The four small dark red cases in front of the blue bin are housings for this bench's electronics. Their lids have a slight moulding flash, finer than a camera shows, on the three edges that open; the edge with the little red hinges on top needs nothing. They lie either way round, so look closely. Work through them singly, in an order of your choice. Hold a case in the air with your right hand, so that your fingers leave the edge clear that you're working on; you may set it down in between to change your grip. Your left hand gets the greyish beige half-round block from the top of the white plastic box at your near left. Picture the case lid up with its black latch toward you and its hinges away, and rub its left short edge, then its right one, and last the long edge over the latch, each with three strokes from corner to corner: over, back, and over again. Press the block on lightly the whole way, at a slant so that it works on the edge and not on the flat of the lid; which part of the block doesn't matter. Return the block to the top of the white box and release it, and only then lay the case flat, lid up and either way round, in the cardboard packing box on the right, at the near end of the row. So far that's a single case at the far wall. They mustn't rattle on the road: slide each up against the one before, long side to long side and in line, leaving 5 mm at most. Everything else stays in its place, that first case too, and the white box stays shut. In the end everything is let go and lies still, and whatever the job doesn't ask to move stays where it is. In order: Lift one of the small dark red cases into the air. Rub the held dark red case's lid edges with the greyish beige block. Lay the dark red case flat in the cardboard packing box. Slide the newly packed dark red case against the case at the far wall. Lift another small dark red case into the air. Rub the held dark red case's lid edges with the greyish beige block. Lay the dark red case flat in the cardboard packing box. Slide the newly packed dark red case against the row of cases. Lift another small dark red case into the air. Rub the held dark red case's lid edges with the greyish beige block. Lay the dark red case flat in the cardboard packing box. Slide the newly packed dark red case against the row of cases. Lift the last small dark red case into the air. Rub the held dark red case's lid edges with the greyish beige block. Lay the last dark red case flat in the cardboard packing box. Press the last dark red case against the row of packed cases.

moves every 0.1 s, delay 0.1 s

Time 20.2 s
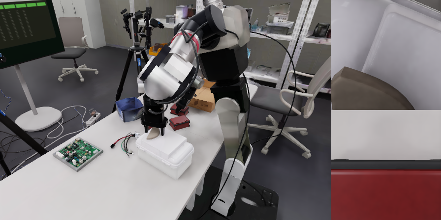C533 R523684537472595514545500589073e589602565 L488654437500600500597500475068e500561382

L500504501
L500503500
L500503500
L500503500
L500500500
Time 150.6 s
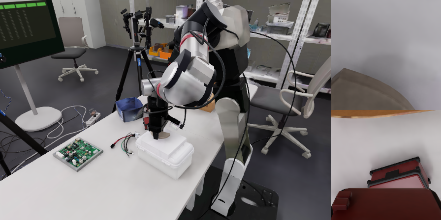C533 R512631575470594485571512430072e595572596 L492652432500600501465501406045e516563378

R542511546508493490490 L500504496
R542511546507493489490 L501503496
R541511546507493489490 L501502496499500500523
R542512545506493489490e512488501 L501502496499500499523
R537510538505495491490e509492500 L501502496499500499519e494496500
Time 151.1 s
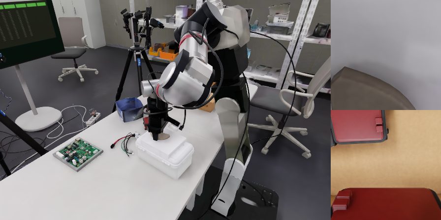C533 R533637600489599496582506443072e603561599 L492654432500600501464501407056e515563378

R531508533504496493490 L500501496e494495500
R520505522502497495490 L500499497
R513503514501499497490 L501498498
R506501505 L498488500499499499500
R502500503 L495478501
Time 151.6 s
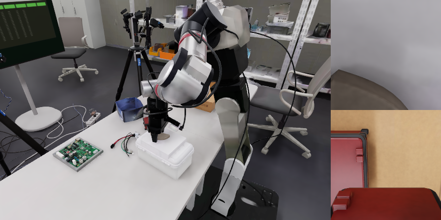C533 R545641612500600500586500449072e606558599 L492653432501600500465500406067e513561378

L489475503499498497500
L487475504498496495500e466476504
L486482505499497497500e468478505
L490489502
L496495500
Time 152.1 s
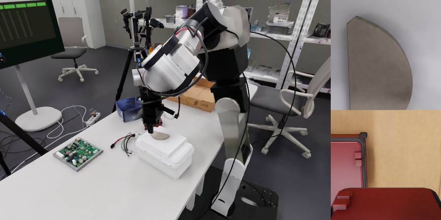C533 R545641613500600500586500449072e606558599 L487642433507600499469501405067e503553378

L498499500
hold
hold
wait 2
R503506502
R506513504
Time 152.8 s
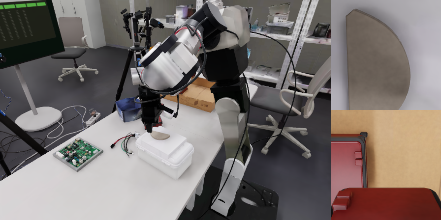C533 R545641613499600500586501449072e606558599 L487641433507600498469500405067e502552379

R516531509
R523544513500500499490
R530553515
R529557516
R525548512
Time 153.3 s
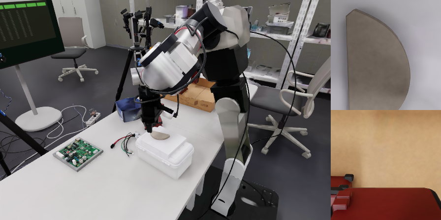C533 R555660620499600501586501449072e606566596 L487641433507600498469500405067e502552379

R517537508
R506523505
R502515500
R499507500
R500504499
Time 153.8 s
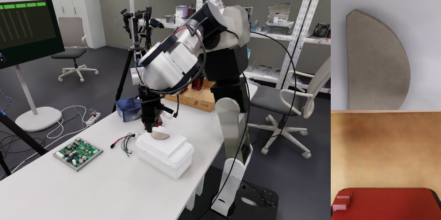C533 R561675624500600501586500448072e604575592 L487641433507600498469500405067e502552379

R499502499500499499514
R500502498500499499512
R500501499500499500509
hold
R500501498
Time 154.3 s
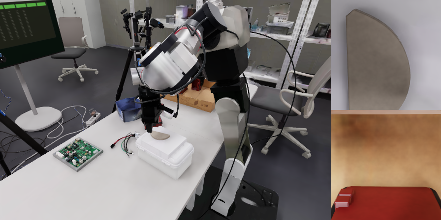C533 R561675624500600501586500449082e603575592 L487641433507600498469500405067e502552379

R500501498
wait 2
R501495500
R502489502
R504479507
R504473508
R504477508
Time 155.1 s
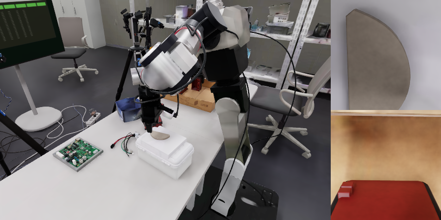C533 R562670625501600501586500450082e605572593 L487641433507600498469500405067e502552379

R503483505
R502491502500501500460
R500497502500501500460
R500499500500500500460
R500499500500500500460
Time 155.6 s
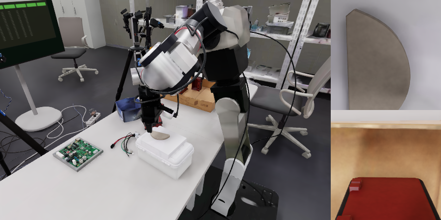C533 R563664626501600501586500449073e608567595 L487641433507600498469500405067e502552379

R499499499502500499460
R498498498504500497490
R494496491510499494490
R491494487515499491490
R488495483518498489490
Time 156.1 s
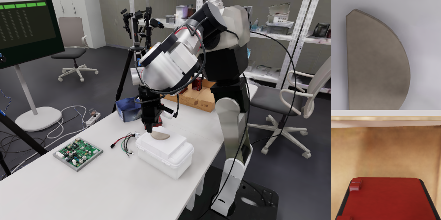C533 R562663624508599512585500448073e607568595 L487641433507600498469500405067e502552379

R487497482519499488490
R485500480518499489490
R486502482518499490490
R489502486513499492490
R492502490508499495490
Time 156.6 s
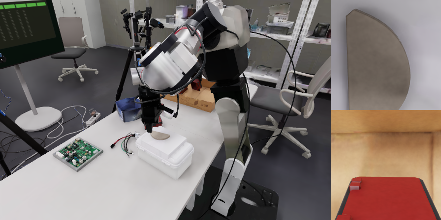C533 R557662615527586544586499448073e598578592 L487641433507600498469500405067e502552379

R496500498505500498490
hold
R500499502
hold
hold
R498500499500500500507
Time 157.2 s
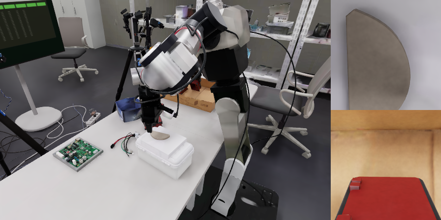C533 R555663614529583548586500449073e594581590 L487641433507600498469500405067e502552379

R496501496
R492504489
R490507483499500501500
R487511479498500501500
R486515476497499502500
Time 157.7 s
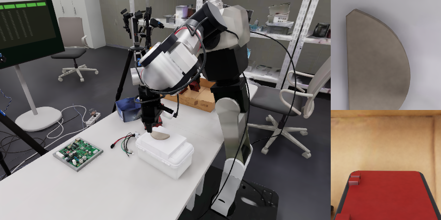C533 R552664609529583548586500449073e592584588 L487641433507600498469500405067e502552379

R487517477496499502500
R489518480495500502500
R490520483494500503500
R491521484494500504500
R494518488494500503500
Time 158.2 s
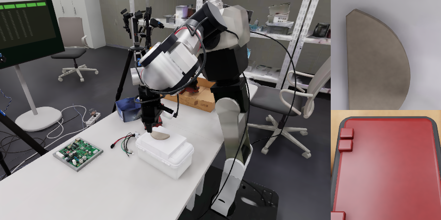C533 R546673599525588542586500449073e588589583 L487641433507600498469500405067e502552379

R496516490494500503500e498502498
R498511494496500502500
R500506497
R500503498499500500515
R500502498499500500515
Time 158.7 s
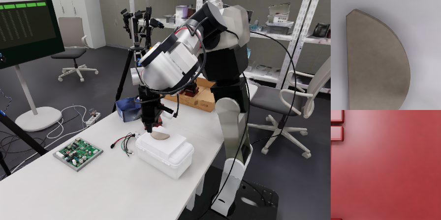C533 R544679596522591536586500449076e587590582 L487641433507600498469500405067e502552379

R500501499499500501510
R499500499
hold
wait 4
R502498502499499503500
R503496504497499505500
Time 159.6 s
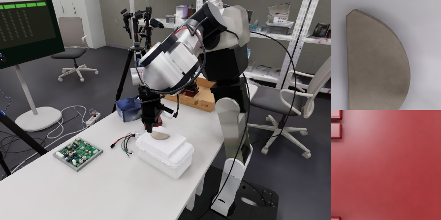C533 R544679596520592535586501449087e589590583 L487641433507600498469500405067e502552379

R508494509495499510500
R509494512493498516500
R514495516491498518500
R514496517490498520500
R513497516493498517500
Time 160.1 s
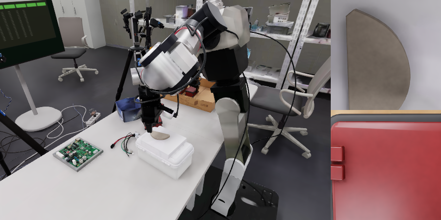C533 R547677601494597522586517451087e604580588 L487641433507600498469500405067e502552379

R512498511495499513500
R506499507496499507500
R504500506498500502500
R495500506
R492500507
